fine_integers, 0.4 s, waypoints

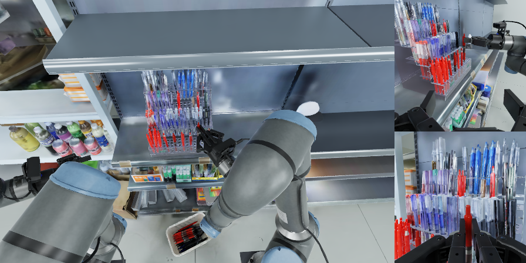R 482 -91 876, 86 49 11, 50 -87 0, 10. L 326 290 884, 41 -89 -18, -91 -42 0, 88. Camera -44 -58 1525, 62 -3 -78, -5 -100 -1
48228,-9065,87639,-18143,-4867,-20219,979,32636,28994,88396,16790,-10769,13987,8750

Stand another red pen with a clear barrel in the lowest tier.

48131,-9023,85643,-18262,-4857,-20236,0,32643,28991,88409,16782,-10754,14003,8759
